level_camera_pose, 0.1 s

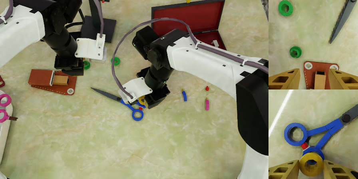R 56 664 281, -22 96 -14, -52 0 85, 30. L -134 598 358, 21 97 9, -1 9 -100, 36. Camera 707, 3 91 42, 100 -4 0
R514666320478596486448500585030 L466650340521597509499509400036

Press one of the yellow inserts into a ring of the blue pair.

R515668321479597488448500586000
